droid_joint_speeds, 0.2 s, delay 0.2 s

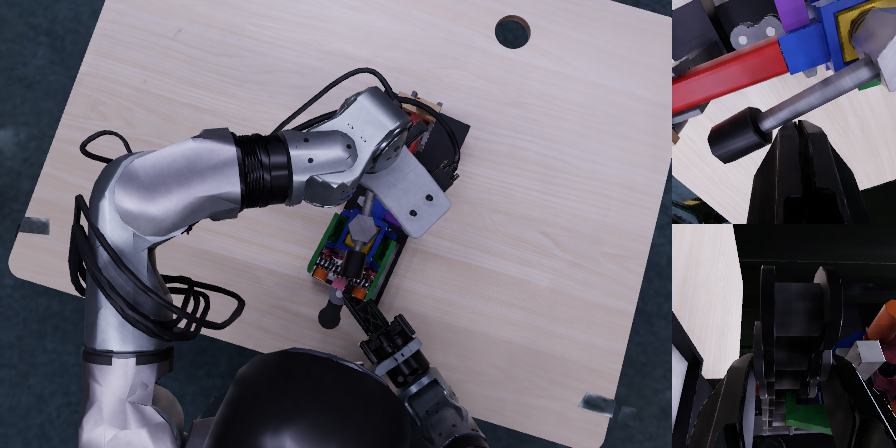R joints -22 -10 50 48 -83 -5 -54, 205 28 97, 58 82 2, -3 -1 100, 31. L joints -116 39 -99 7 -27 34 -73, 303 48 252, -1 2 -100, -88 47 2, 0. Camera 112 11 1082, 16 5 -99, 32 -95 0

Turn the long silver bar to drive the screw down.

[0.00, 0.00, 0.00, 0.00, 0.00, 0.00, 0.00, 1.00, -0.05, -0.44, 0.12, -0.01, -0.09, 0.44, 0.09, 1.00]
